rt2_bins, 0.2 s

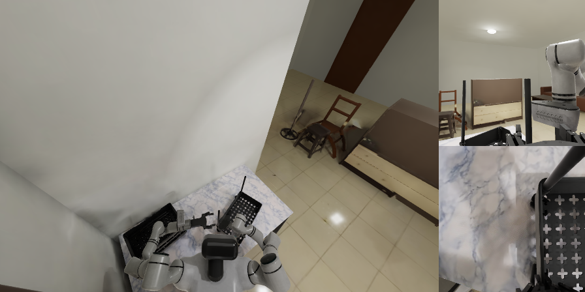R 224 -123 97, 0 0 -100, 82 -57 0, 7. L 288 26 273, 20 -98 1, -98 -20 0, 63. Camera -114 7 1340, 70 -1 -71, 1 -100 3

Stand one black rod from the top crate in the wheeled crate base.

0 128 142 128 128 128 107 255 128 128 128 128 128 128 1
